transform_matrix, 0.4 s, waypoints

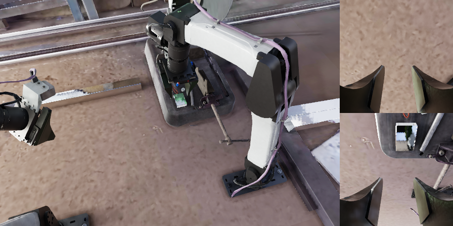R 288 -135 165, 10 0 -99, 1 -100 0, 51. L 249 270 166, 35 -44 -83, -76 -65 2, 44. Camera -125 5 717, 52 -14 -84, -26 -97 0
right matrix: 0.995 0.013 0.103 0.288 0.014 -1.000 -0.002 -0.135 0.103 0.003 -0.995 0.165; gripper: 0.051
left matrix: 0.543 -0.763 0.352 0.249 -0.624 -0.646 -0.439 0.270 0.562 0.019 -0.827 0.166; gripper: 0.044

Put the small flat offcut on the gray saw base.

right matrix: 0.993 -0.006 0.115 0.274 -0.005 -1.000 -0.005 -0.138 0.115 0.005 -0.993 0.185
left matrix: 0.541 -0.763 0.353 0.249 -0.624 -0.646 -0.440 0.270 0.563 0.018 -0.826 0.166
